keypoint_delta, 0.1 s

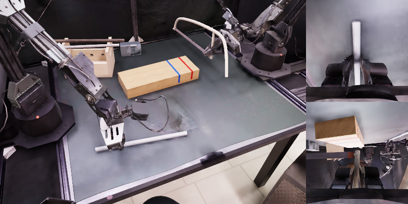R 206 472 793, -92 31 -25, 23 -8 -97, 1. L -111 583 432, 15 99 2, -20 1 98, 13. Camera 596, -1 68 73, 100 1 0

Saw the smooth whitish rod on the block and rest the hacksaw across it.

R500500500501499495499500504 L500479503503499486498499512
